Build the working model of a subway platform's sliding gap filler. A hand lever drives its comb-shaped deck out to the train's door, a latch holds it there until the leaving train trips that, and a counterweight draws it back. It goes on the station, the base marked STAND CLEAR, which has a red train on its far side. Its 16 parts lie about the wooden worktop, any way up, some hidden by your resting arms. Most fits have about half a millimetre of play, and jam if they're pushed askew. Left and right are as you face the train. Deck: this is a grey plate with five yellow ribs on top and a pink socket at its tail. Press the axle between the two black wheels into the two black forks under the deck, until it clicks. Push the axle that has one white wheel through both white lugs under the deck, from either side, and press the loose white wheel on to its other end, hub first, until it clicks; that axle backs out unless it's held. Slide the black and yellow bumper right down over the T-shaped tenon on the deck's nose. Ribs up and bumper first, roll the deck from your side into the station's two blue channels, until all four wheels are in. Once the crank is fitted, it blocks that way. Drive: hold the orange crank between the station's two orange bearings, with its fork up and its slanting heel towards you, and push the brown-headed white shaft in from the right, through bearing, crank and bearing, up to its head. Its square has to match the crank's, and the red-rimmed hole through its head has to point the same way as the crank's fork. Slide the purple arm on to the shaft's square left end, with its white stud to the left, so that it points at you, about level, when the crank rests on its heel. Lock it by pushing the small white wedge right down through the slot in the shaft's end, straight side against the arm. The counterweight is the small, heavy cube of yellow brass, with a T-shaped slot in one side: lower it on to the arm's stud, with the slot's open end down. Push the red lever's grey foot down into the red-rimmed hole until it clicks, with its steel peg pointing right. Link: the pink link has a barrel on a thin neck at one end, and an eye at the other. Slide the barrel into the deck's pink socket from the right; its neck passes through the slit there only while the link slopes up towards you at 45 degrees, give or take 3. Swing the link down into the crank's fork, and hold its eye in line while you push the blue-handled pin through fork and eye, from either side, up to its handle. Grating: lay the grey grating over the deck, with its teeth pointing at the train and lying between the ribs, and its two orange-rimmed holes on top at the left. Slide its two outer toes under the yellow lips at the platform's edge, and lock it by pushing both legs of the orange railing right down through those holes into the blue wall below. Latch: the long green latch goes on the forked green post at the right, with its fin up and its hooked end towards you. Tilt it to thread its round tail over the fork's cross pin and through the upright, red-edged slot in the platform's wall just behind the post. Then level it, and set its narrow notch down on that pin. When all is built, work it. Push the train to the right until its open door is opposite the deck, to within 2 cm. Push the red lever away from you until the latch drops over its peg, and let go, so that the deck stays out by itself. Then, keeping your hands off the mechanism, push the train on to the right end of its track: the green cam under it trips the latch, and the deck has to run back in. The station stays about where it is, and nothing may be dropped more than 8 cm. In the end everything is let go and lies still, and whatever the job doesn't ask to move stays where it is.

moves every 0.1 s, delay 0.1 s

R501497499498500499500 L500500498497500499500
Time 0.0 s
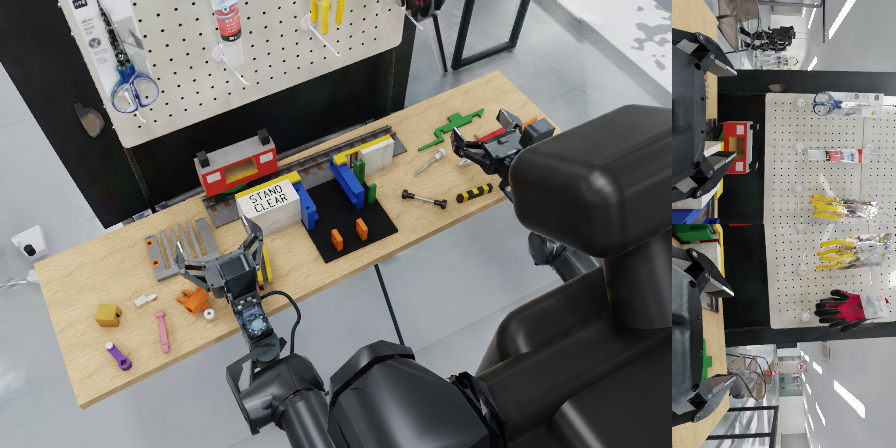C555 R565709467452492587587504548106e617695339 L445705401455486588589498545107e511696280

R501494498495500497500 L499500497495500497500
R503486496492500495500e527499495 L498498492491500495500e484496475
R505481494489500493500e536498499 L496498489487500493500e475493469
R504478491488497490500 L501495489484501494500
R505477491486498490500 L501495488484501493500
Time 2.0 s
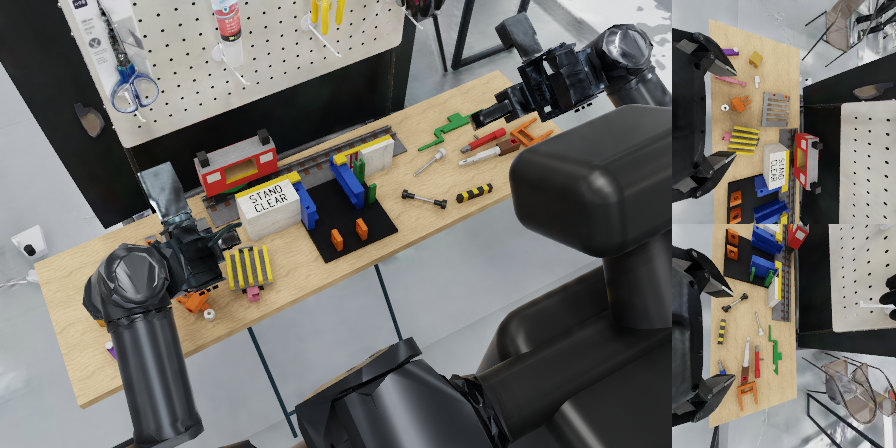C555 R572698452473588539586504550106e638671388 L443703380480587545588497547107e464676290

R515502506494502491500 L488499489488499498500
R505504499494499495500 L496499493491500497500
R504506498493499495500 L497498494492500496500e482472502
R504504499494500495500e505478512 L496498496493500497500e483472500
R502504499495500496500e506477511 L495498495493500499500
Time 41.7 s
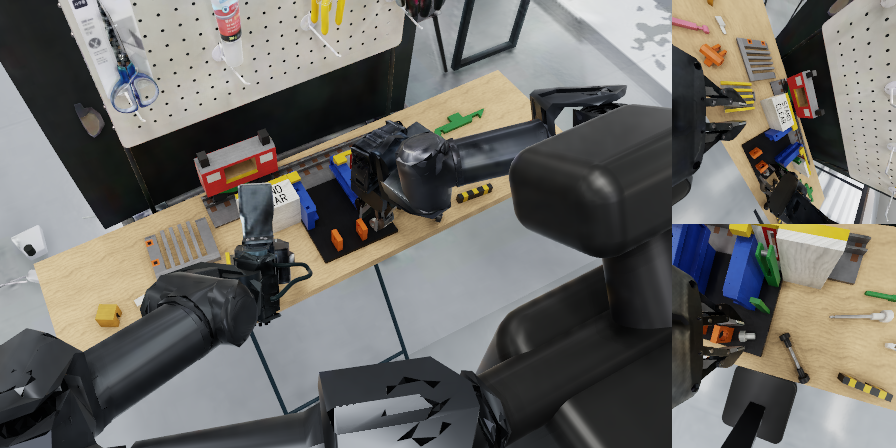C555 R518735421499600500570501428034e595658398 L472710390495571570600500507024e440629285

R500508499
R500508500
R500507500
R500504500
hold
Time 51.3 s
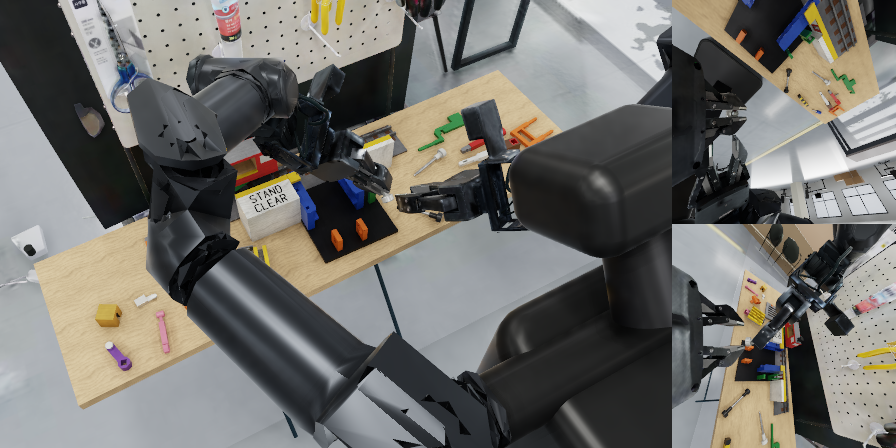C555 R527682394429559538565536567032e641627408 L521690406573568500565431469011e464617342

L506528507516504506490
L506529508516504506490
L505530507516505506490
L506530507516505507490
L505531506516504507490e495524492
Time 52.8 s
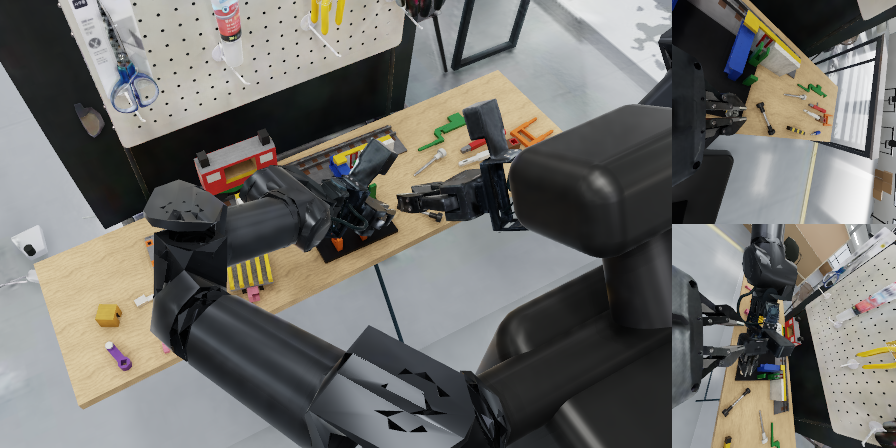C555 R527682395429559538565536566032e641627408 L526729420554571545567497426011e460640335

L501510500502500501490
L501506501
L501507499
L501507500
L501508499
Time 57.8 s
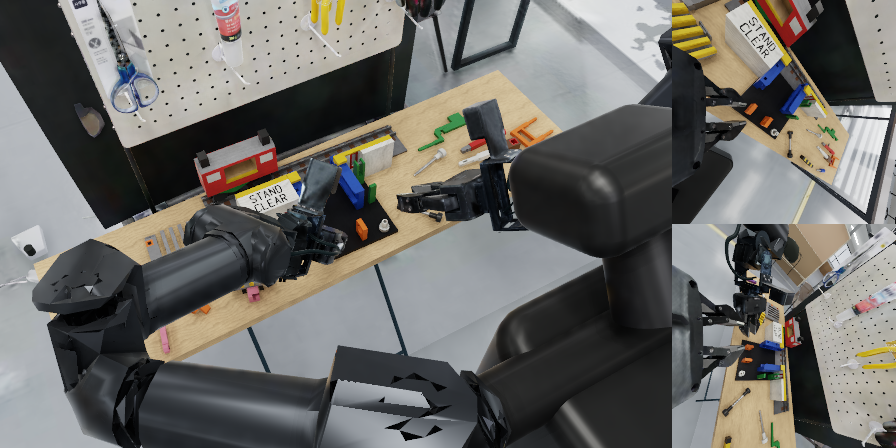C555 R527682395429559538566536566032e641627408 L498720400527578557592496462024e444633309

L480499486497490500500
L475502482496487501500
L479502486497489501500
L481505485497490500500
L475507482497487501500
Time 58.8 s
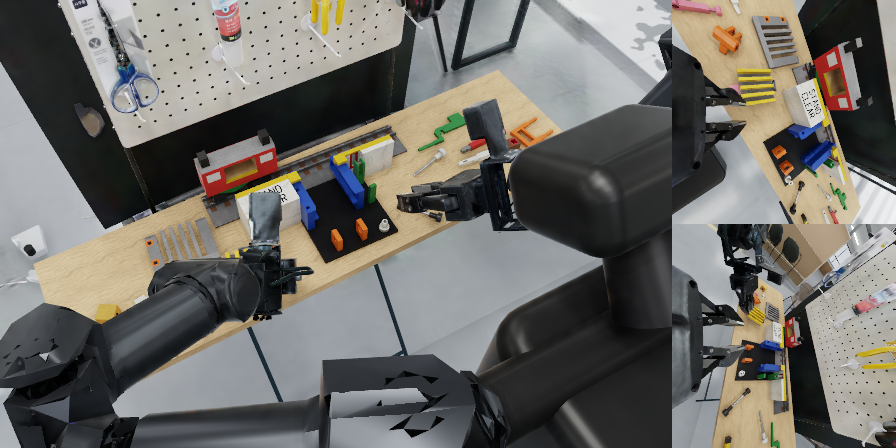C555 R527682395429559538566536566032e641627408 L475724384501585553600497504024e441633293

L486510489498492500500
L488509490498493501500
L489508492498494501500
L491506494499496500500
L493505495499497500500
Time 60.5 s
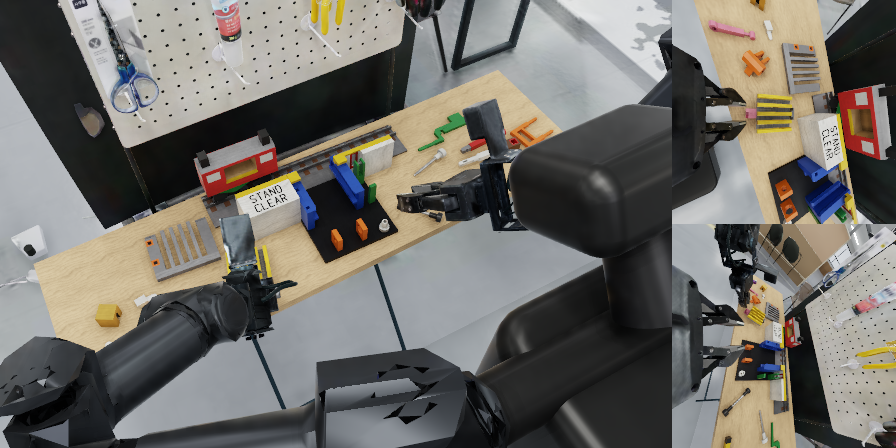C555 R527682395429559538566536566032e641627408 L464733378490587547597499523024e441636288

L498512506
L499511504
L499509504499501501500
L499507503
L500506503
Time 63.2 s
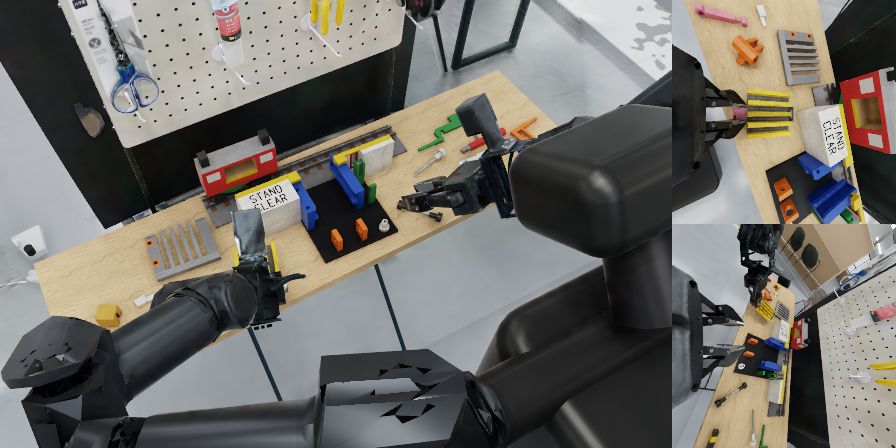C555 R531688400429564529556528578032e647622406 L469734382491588546598500519020e442638295

R509510524505491495500 L534483508501506499490
R508510523505491495500 L534485509501507500490
R508511522504491494500 L534486511501507500490
R508510522505490495500 L535486511501506500490
R505506514503494497500e501500500 L522490509502504500490e503506509
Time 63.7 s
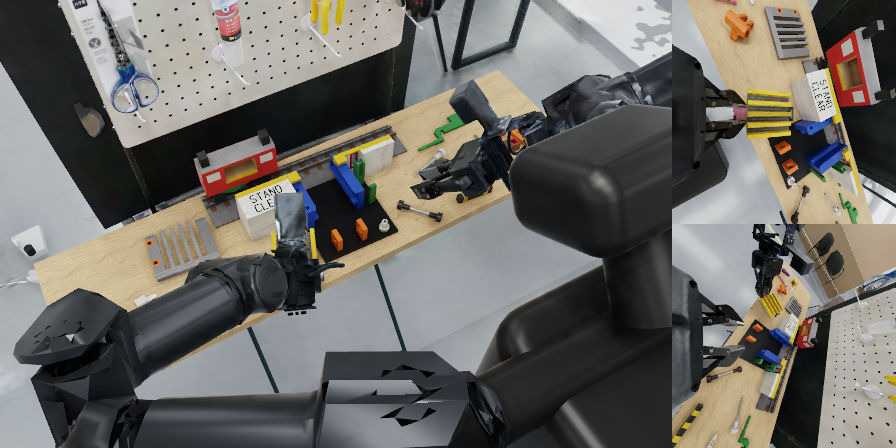C555 R535694411431569520543516589032e649617405 L485727385496588547600500509020e443638300

R505507513503495496500 L523492511501505500490e504508511
R506510516503491495500 L529494511500505500490
R507512520504490495500 L536492515501507499490
R504507514503494497500 L523495509501504499490
R505508512503494496500 L521495512501504500490
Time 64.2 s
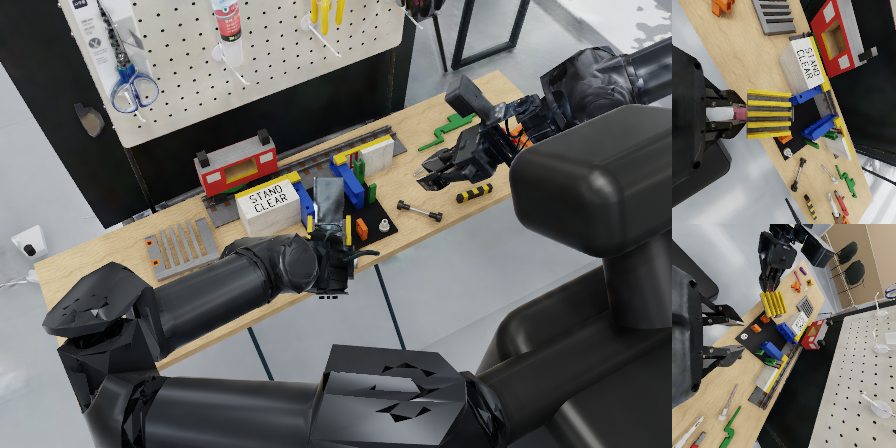C555 R539699419433573515530508595032e648616406 L499724390500588548600500500020e446641309

R506510515503491495500 L527496517501506500490
R507512520504490494500 L533495520501507500490
R505507513503494496500 L520495514501504500490
R505508512503494496500 L519497516501504500490
R506511515503490495500 L524499520501505500490
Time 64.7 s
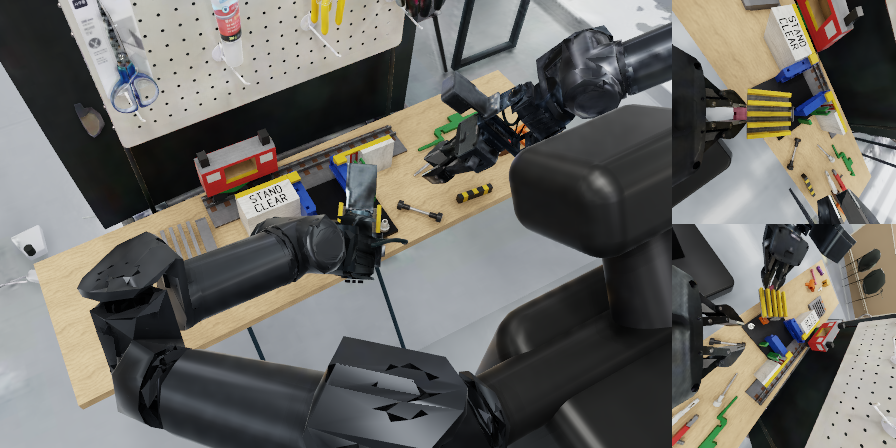C555 R542703426438578510517501598032e645614407 L511723396504587548600500492020e451643319

R508512519504490494500 L531499524501507500490
R505508513503494496500 L519498516501504500490
R505508512502494496500 L517500518501504500490e513507515
R506511515503491495500 L521503523501505500490e519508521
R507513519504490494500e491505503 L528504526501506499490
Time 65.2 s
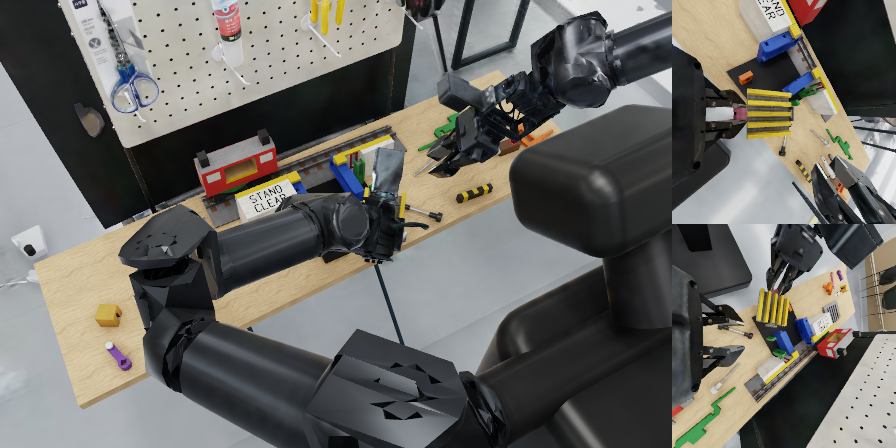C555 R545708433443582505502496600032e641613408 L522724405509587549598500482020e458645329

R505509511503494496500e495505502 L517502516500504500490
R504509511502494497500 L515504518500504501490
R506511515503490495500 L519506524501505501490
R508514518504490494500 L523507528501506500490
R504509510502494496500 L513504518500504500490
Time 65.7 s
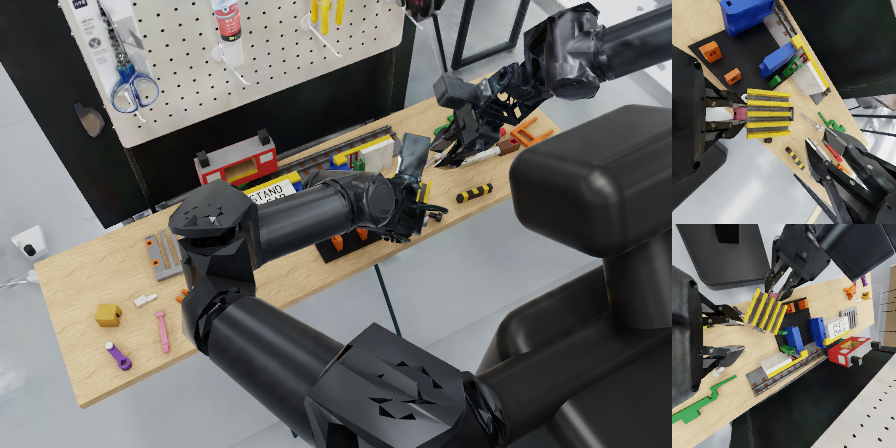C555 R549713441450586501485490598032e637615410 L533728416514587548596499473020e469647340

R506510511502493496500 L511505520501503501490
R508513517504489494500 L516508526501504501490e527505516
R509515519504490494500 L518508526501505501490e529506516
R509517521504488493500 L515507520500503499490
R512520525505485491500 L511507516500502499490
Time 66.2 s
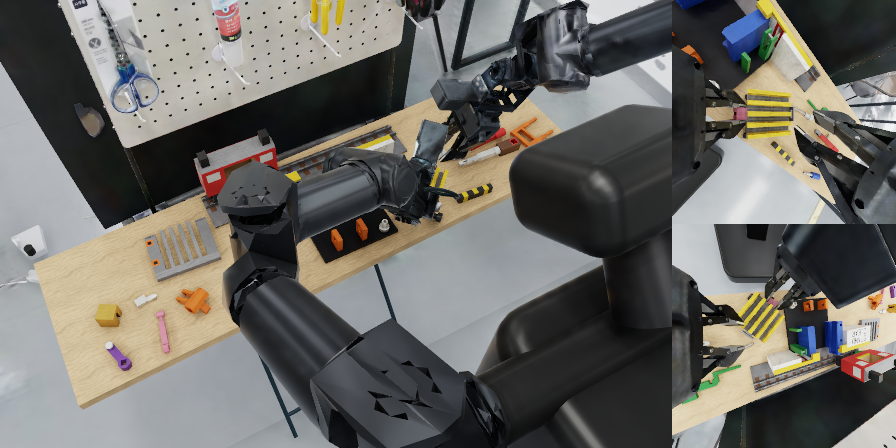C555 R552718450458591499468486594032e631616411 L541732427517586547594500466020e480648347

R508514516503491494500 L506504510
R507514514503492495500 L502502503
R509515518504489494500
R509514516503491494500
R506512512503492495500
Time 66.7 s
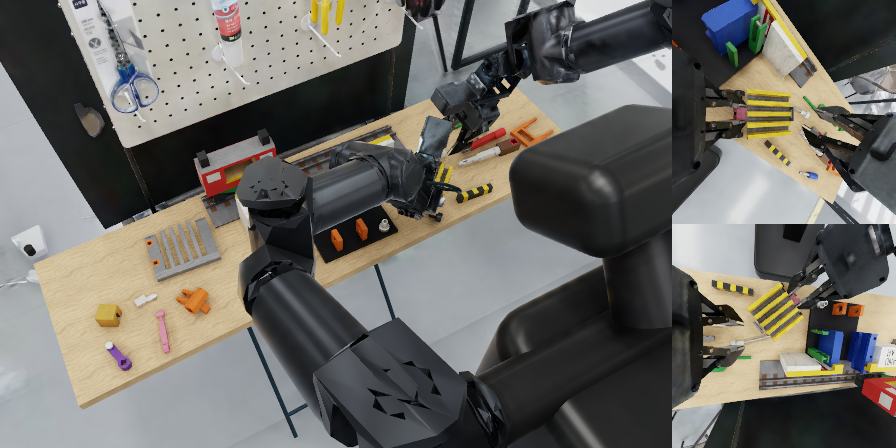C555 R557725460468595498449484584032e623621412 L543733430518586547594500465020e485649349

R505511511503492496500
R505510510502494496500
R505509508501495496500
R503507505501496497500
R502506503501497498500
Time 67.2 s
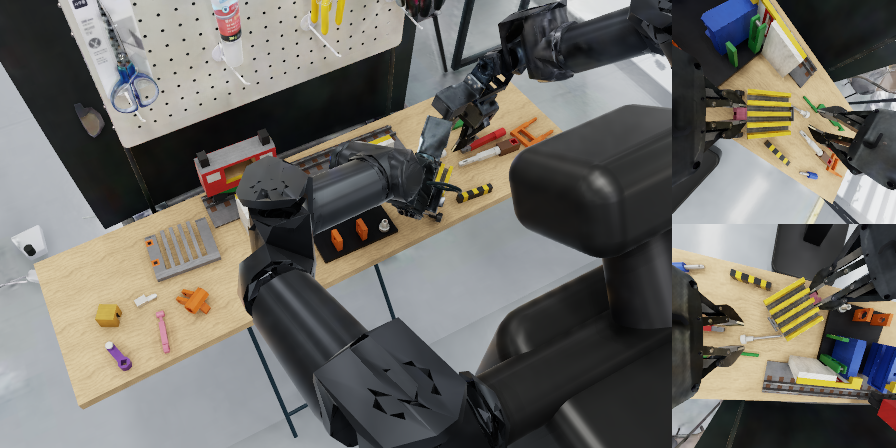C555 R560728466474597499439485577032e618625412 L543733430518586547593500465020e485649349

R502505503501497498500 Le501505498
R502505504501497498500 Le501506498
R502506505501496498500e496510499
R502506503501497498500
R500504500 L498499500
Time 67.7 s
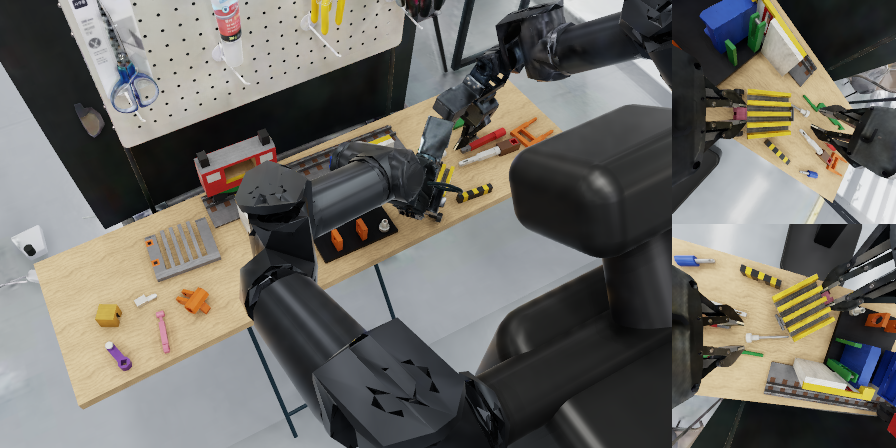C555 R561730468478597500434485574032e616628412 L544733430519586547593500464020e485650349

R499501499 L498499500
hold
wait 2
L498502494501500504490
L496505489502499507490
L498509484502499507490
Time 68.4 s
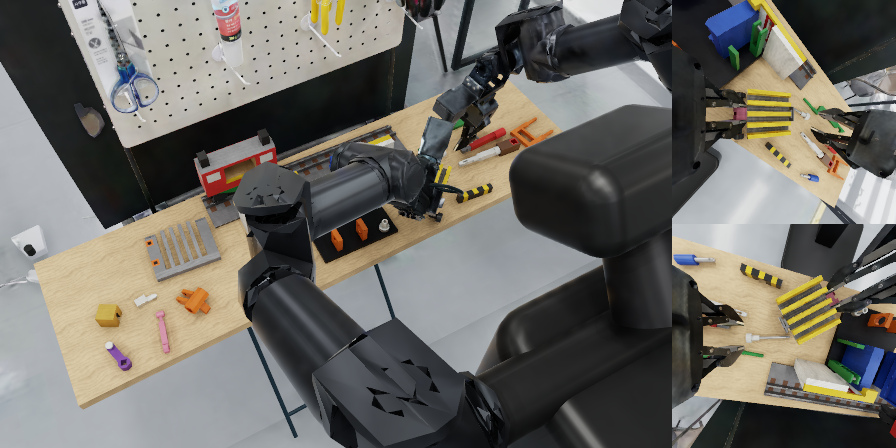C555 R561731468478598500434485573032e616629412 L542733429514586549594504465020e484650348

L498510484502499506490
L499508488501500504490
L500507495
L500506499
L502505499
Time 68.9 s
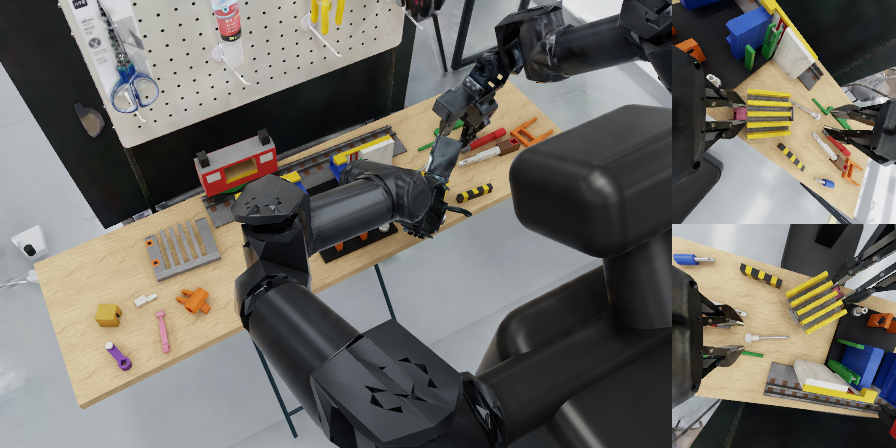C555 R561731468478598500434485573032e616629412 L541737424507586551593512467020e483653346

L504503498
L503504499499500496490e499507495
L501505500497500492490e496508494
L498506500497499492490
L497506501498499494490
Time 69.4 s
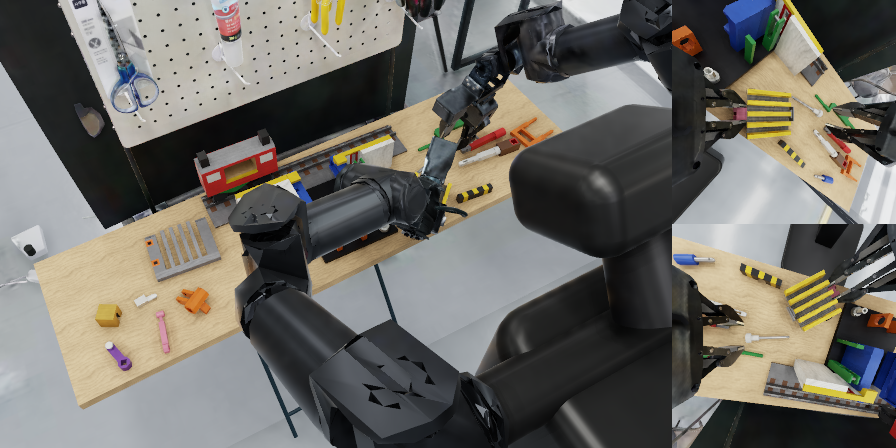C555 R561731468478598500434485573032e616629412 L542738424514586549594505466020e483655345

L498507499498500497490
L498507499
L499504499
L500503499
L500503498
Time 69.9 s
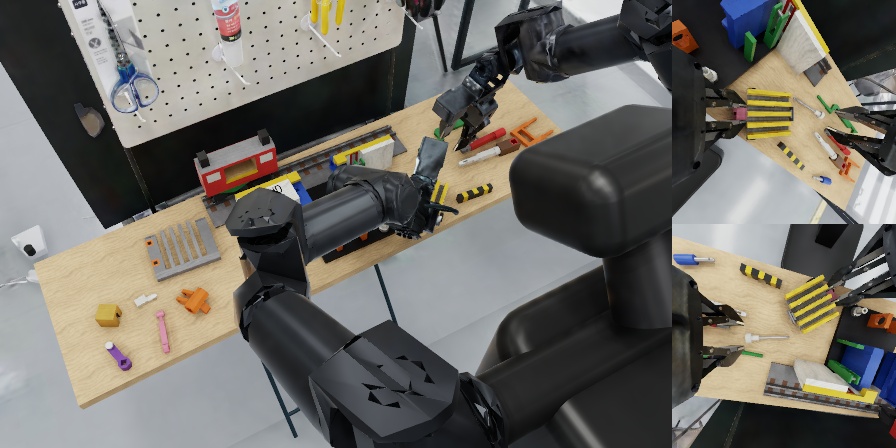C555 R561731468478598500434485573032e616629412 L542740425517586547594500466020e482656344

L500503498
L500503498
L500503498
L500503498
L500503498
L500503498
L500503498
L500503498
L500503497
L499503497
L500503497
R498505500502498503500 L500503497
R495510501505497505500 L500503497
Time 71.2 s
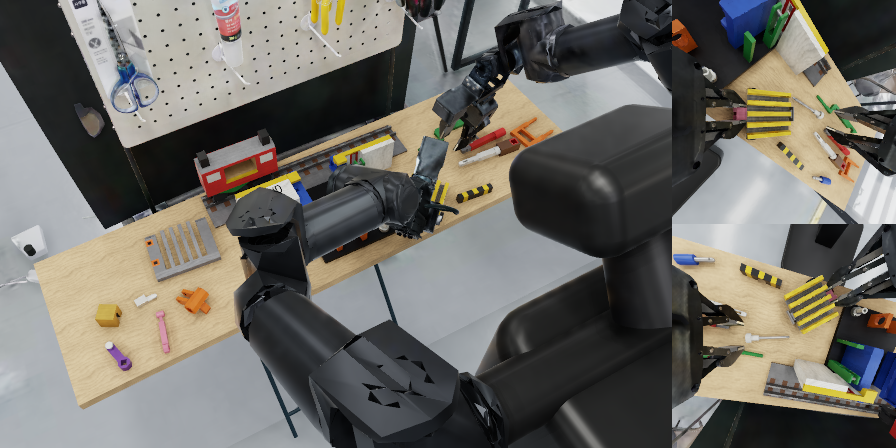C555 R561731468477597500433484572032e616629412 L542740425517586548594500466020e483656345

R498514500504498504500 L500503497
R499513499 L500503497
R500512500501500501500 L500503497
R497509500502500502500 L500503497
R498506499 L500503497
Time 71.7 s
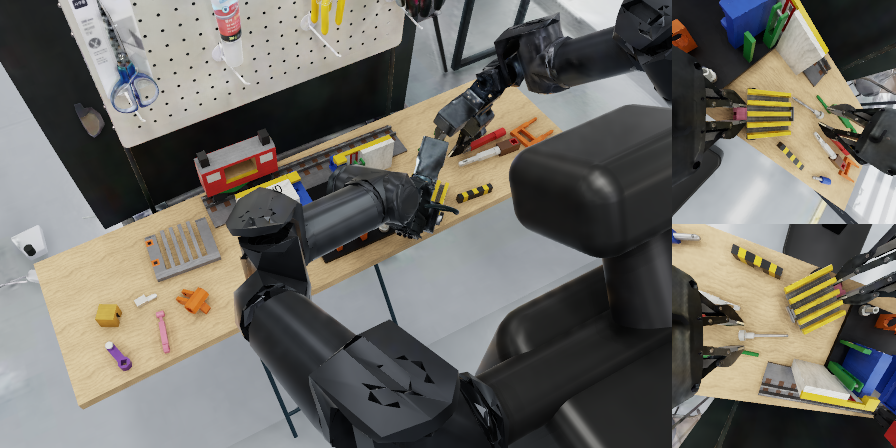C555 R559736469472596505432476570032e615633412 L542740425517586548594500466020e483656345

R498506500 L500503497
R498507501 L500503497
R498508500 L500503497
R498506499 L500503497
R498503499 L500503497
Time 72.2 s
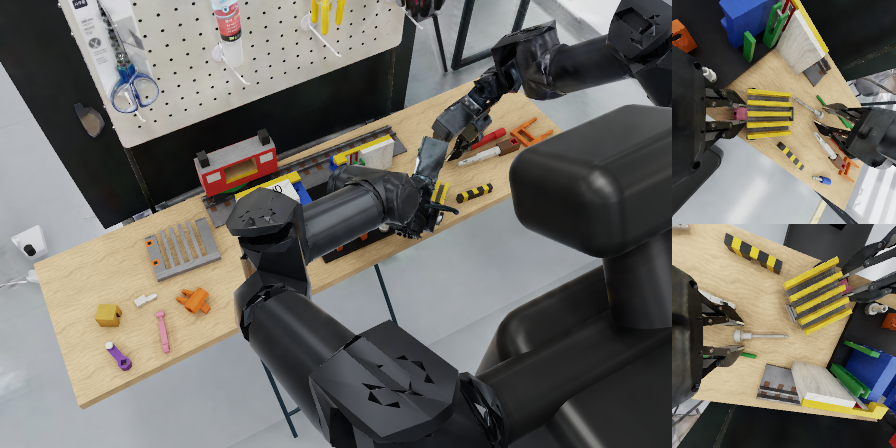C555 R558740469471596506432476569032e614636411 L542740425517586548594500466020e483656345

L500503497
L500503497
L500503497
L500503497
L500503497
L500503497
L500503497
R500500500500499500467 L500503497
R500500500500499500467 L500503497
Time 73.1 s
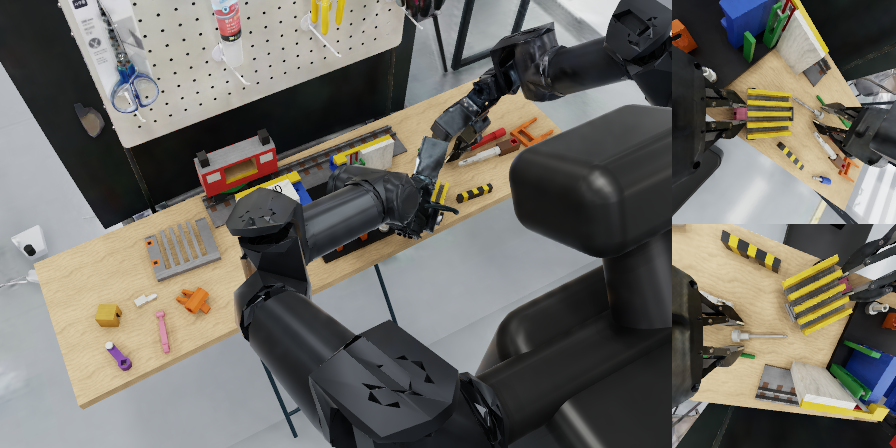C555 R558740469471595505432475569026e613636411 L542740425517586548594500466020e483656345

R501500500500500500479 L500503497
R501500500500500499481 L500503497
R501500500500500499481 L500503497
R501500500500500500481 L500503497
L500503497
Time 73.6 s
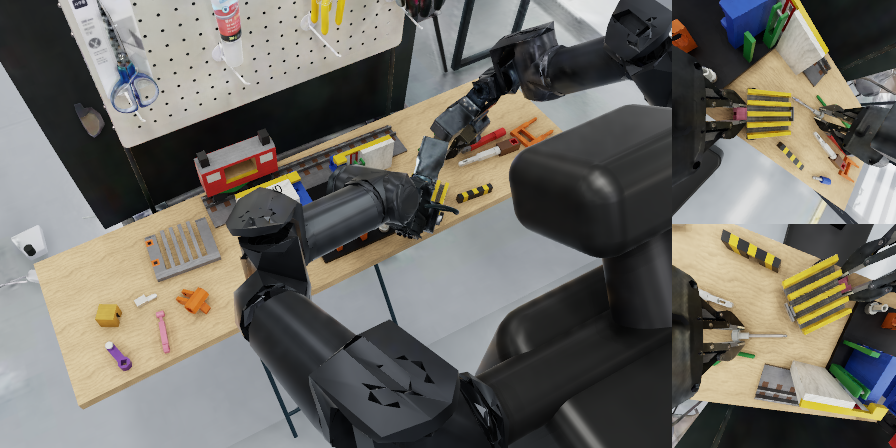C555 R558740469471595505432475569019e613636411 L542740425517586548594500466020e482656345

L500503497
L500503497
L500503497
L500503497
L500503497
L500503497
L500503497
R500495500 L500497497
R500490500 L500492497
R499483499503497501490 L499483498500499497490
R499480498505495502490 L498474501502497494490
R496480495507492504490 L496474501502495489490
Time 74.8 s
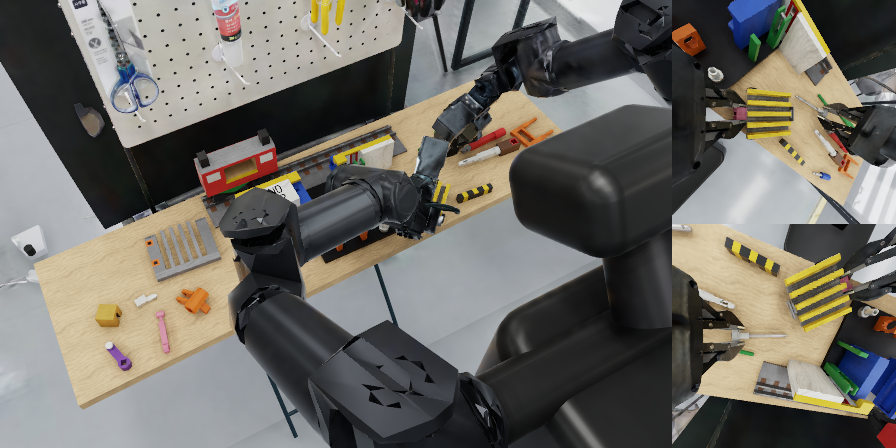C555 R557736468469595507430473566019e616632412 L542737423519586547594498467020e480656343

R494483493510489505490 L497478498502494485490
R494486490510487505490 L495484495502493483490
R494487489510487506490 L497487492501493482490
R493487489511487506490 L496488492501492482490
R494488489511487506490 L496488493502492482490e485516470
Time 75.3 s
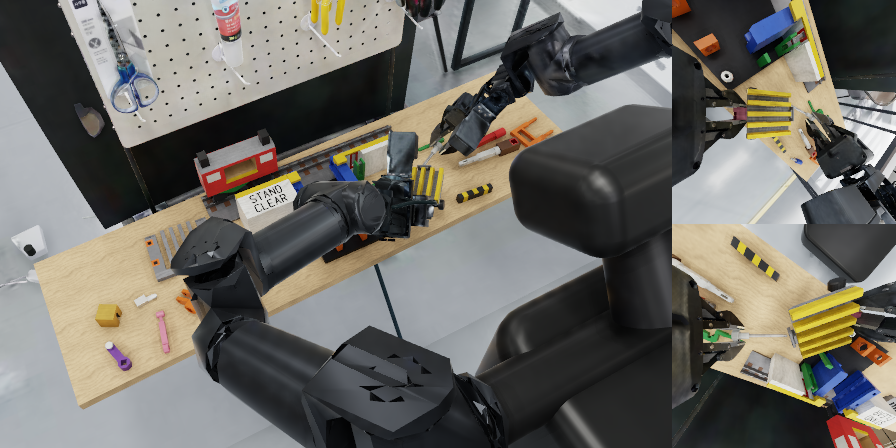C555 R553729463458589516422455543019e624623412 L540728420536578552593472477020e469658333

R493488489511487506490e516493498 L496490493502492481490e488516469
R494489489511487505490 L496491492501492481490
R492488488510487506490 L495492492501493482490
R493488489511487506490 L495491493502493482490
R494489490511488506490 L495492492501492482490
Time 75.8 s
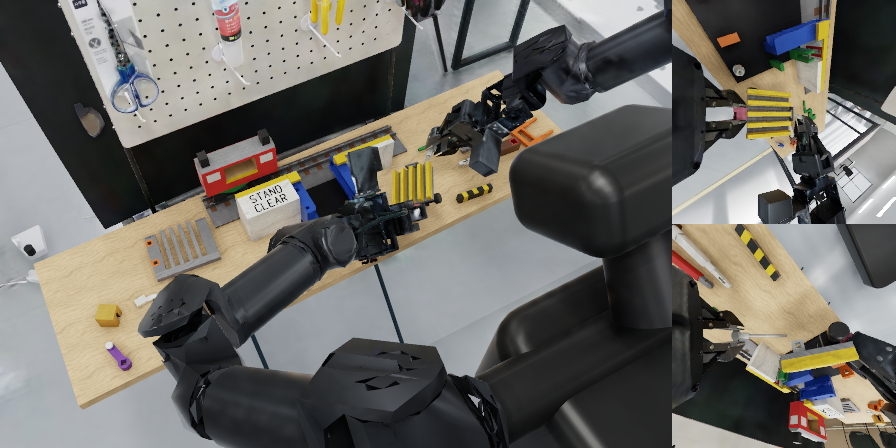C555 R549723457443580521420440511019e630619411 L539723417552561559581443488020e463664319

R494489488510487506490 L495493492501492482490
R494489489511487506490 L495494492501492482490
R494489490511487506490 L495495492501492482490
R494490488511487506490 L496496492501493482490
R494489489511488505490 L495496492501493482490
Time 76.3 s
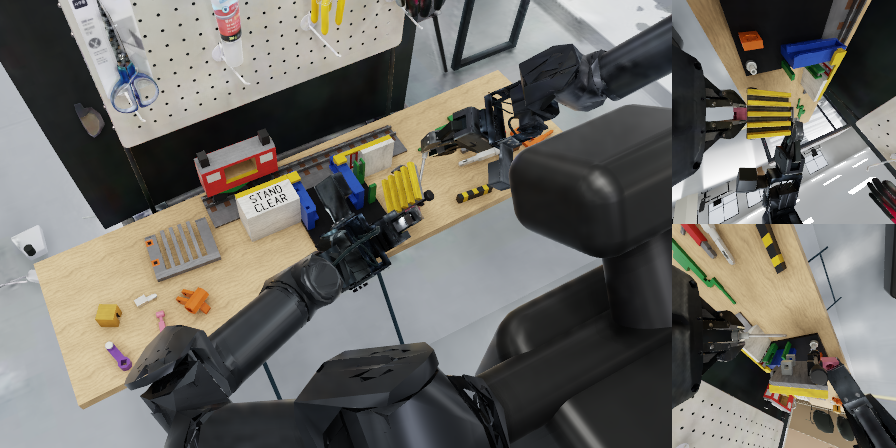C555 R544717451429567521429433478019e634617411 L537720413561541568559419496020e461670306

R494490488510487505490 L494497493501492482490e507514477
R493489489511487506490e508503498 L494498493501492482490e508514478
R494490489511487506490e508505498 L494500493501492482490
R493490488510488506490 L494500492501492482490
R493490489511488506490 L494501492501492482490
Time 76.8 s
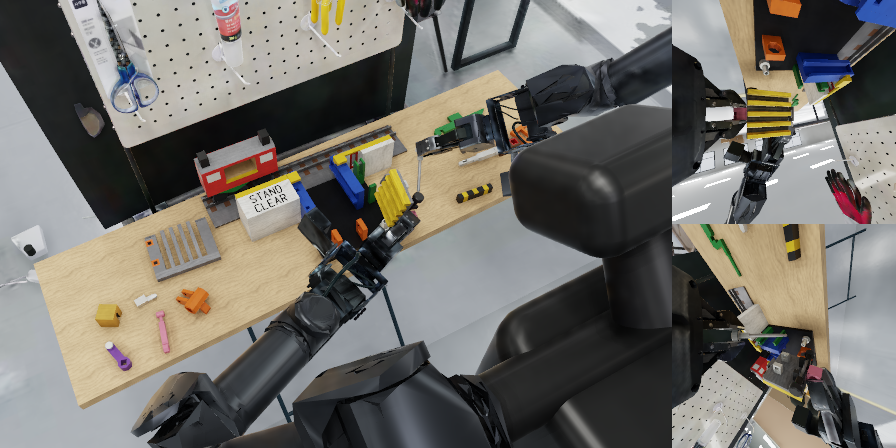C555 R540711445418555514446434448019e637617410 L535718409561518577529404500020e464675296

R493491488511487506490 L494502492501492482490
R494492488510487506490 L495505494501493485490
R494492488510487505490 L496508495501494488490
R493492488511487505490 L497509498500496492490
R492491489511487506490 L498510500500498496490
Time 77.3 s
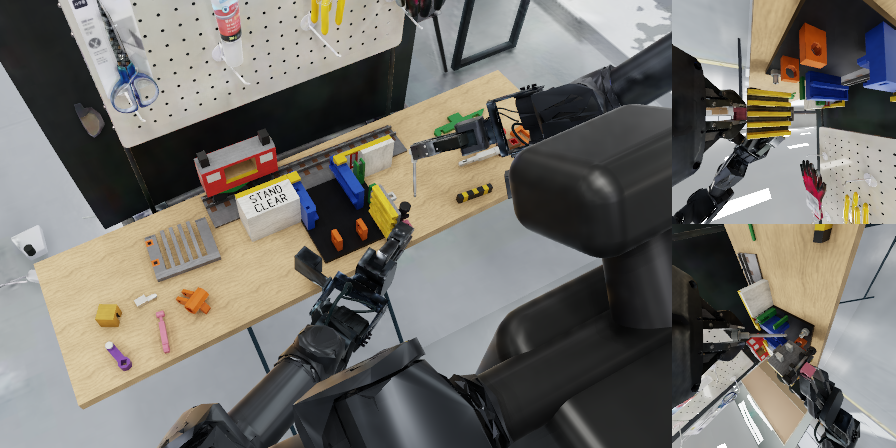C555 R536705439410544503469442424019e637618410 L532720405555501584502400500020e469680291

R493492489511487506490 L498504502
R493492488511487505490
R493492488511487505490 L500498501
R492491489511487506490 L500497501
R493492489511487506490 L500497501
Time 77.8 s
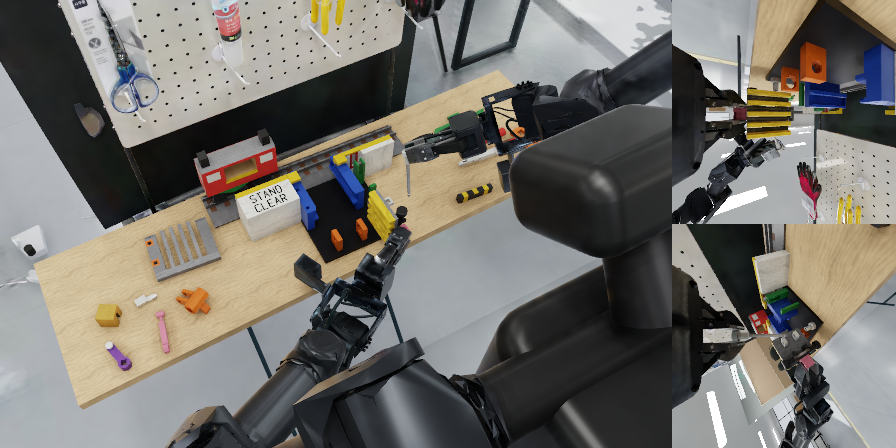C555 R532699433407534488496458409019e635619410 L532723405554500584500400500020e470681291

R493492488511486505490 L500498501
R492492488511487505490 L500498501
R492491489511487506490e495507501 L500498501
R492491488511486506490e495508501
R491490490511487506490
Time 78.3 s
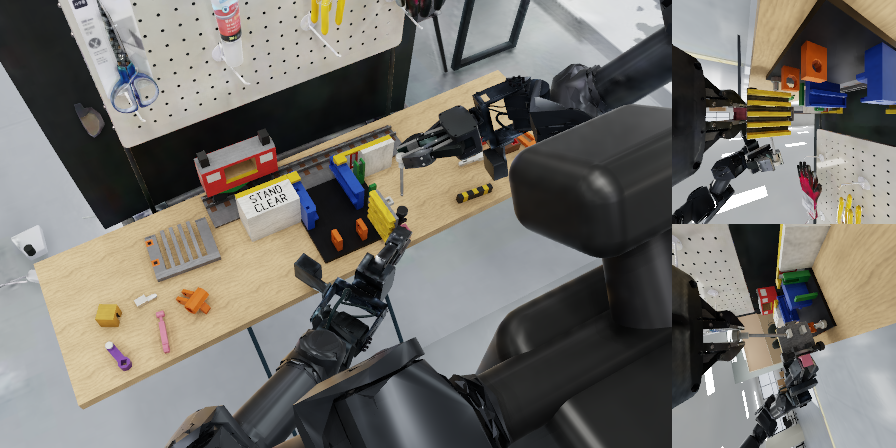C555 R528694426409528471524479405019e632621411 L532722405554500584500400500020e470681291

R494495494506493504490
R494496494506494503490
R495496492508491504490
R494495493506492504490
R496501496504495502490
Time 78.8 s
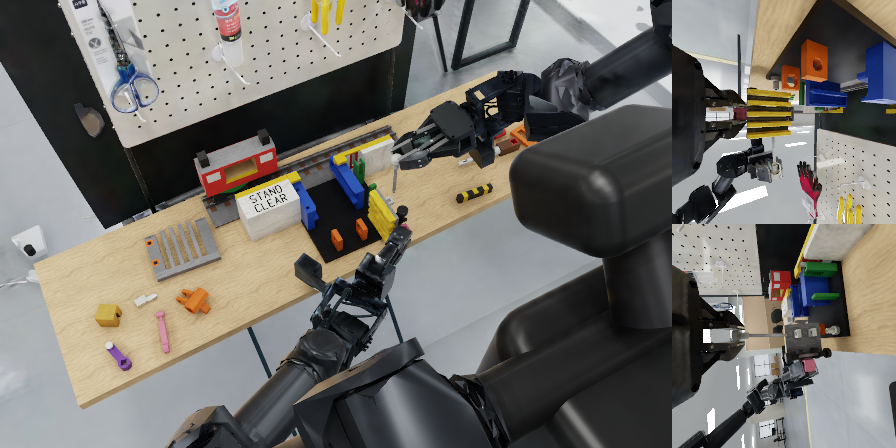C555 R526690422412526460540495409019e628623412 L532722405554500584500400500020e470681291

R497505496504496502490
R497506496503496502490
R497507497
R498508499
R499507499
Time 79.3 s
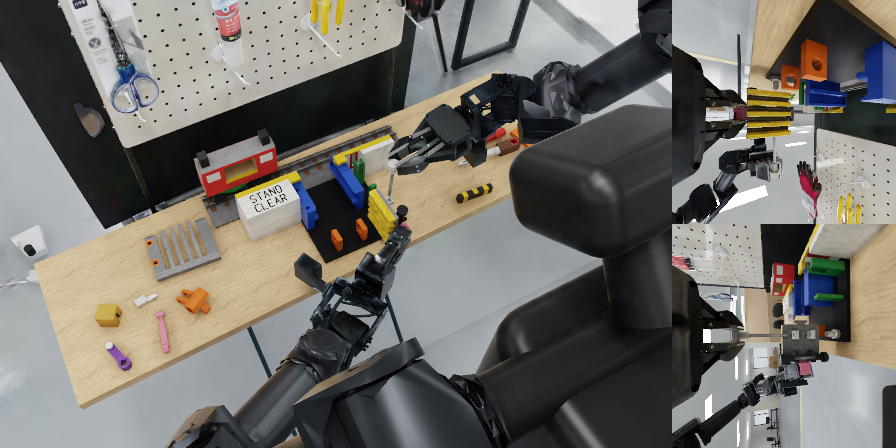C555 R525692421414526456546500411019e625626412 L532722405554500584500400500020e470681291

R499504499
hold
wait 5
R499501500 L499500500
R499503500 L498500500
R499503500 L498500500
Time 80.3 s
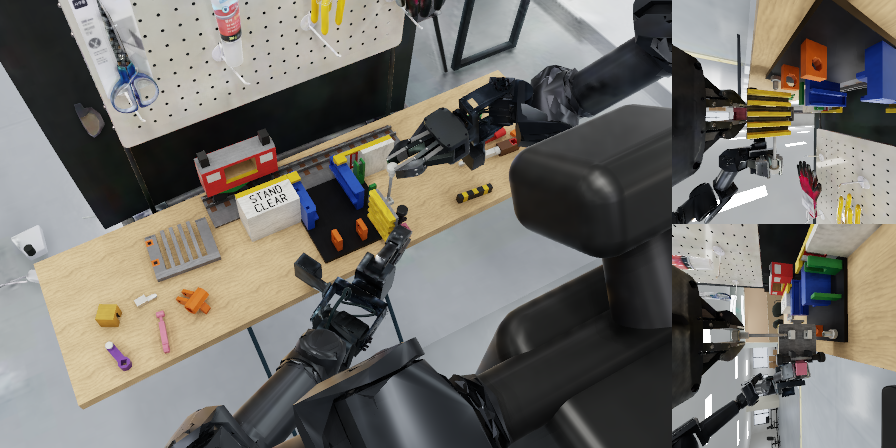C555 R524694420414526456546500411019e624627412 L532722405554500584500400500020e470681291

R499503500
hold
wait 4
R500500500
R500501501
R501502501501500499490
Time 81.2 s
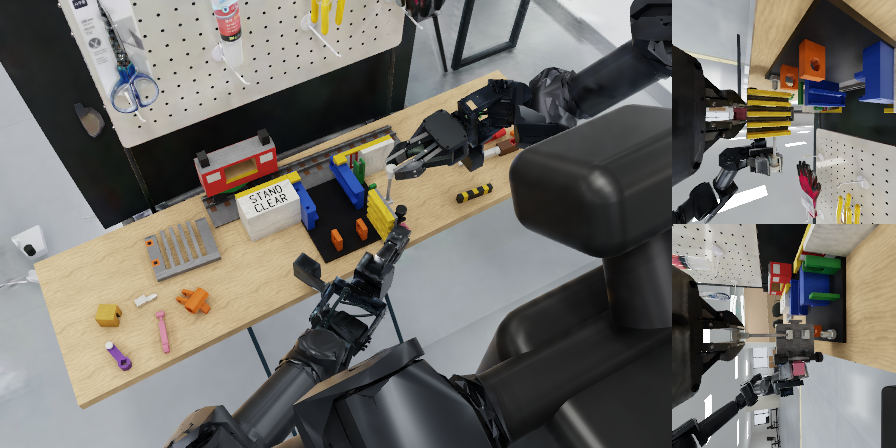C555 R524695420414526456546500411019e624628412 L532722405554500584500400500020e470681291

R501504500
R500505500
R500507500
R501509500
R501509500
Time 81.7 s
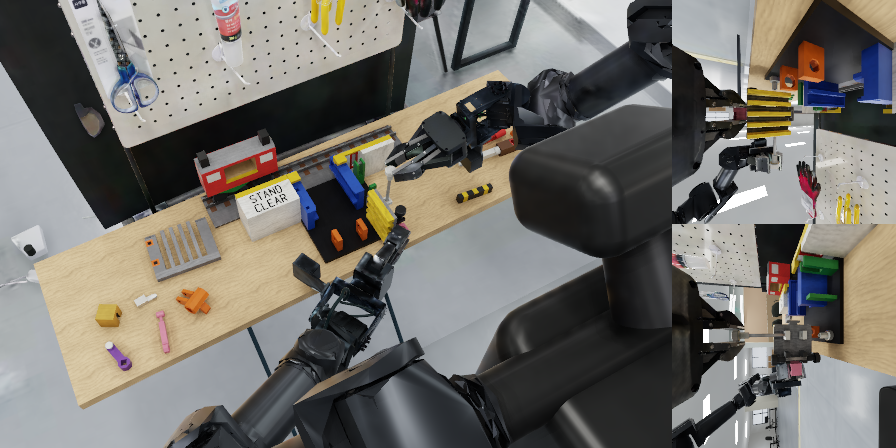C555 R524697420414527456546501411019e623629412 L531722405554500584500400500020e470681291

R501508500
R501508500
R501509500
R501508500
R501508500
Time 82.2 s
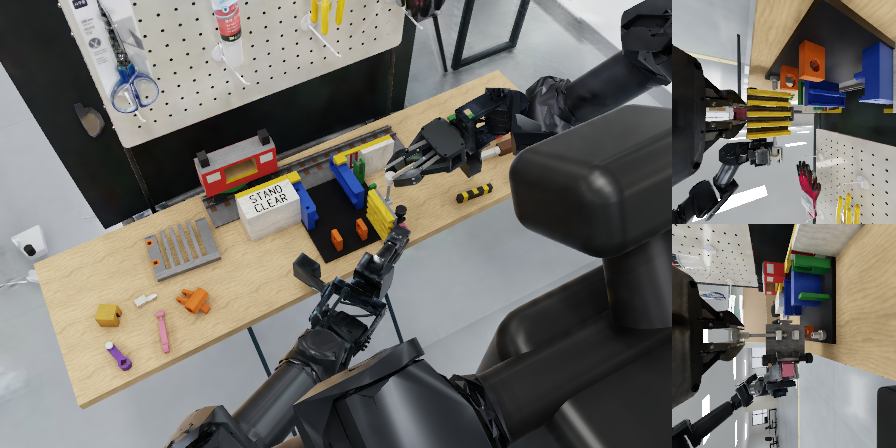C555 R524700420414527456546501411019e622632412 L531722405554500584500400500020e470681291

R501508500
R501508501
R501508501
R501509500
R501508500
